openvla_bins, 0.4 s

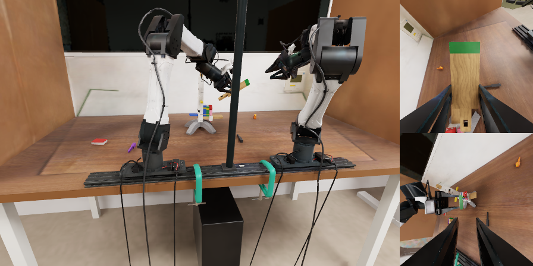R 291 -246 873, -63 21 75, 69 59 41, 31. L 150 -201 956, 79 48 38, -1 63 -77, 43. Camera 378, 0 -93 -36

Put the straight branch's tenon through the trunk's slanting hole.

118 137 141 126 127 128 100 154 129 132 134 149 132 82
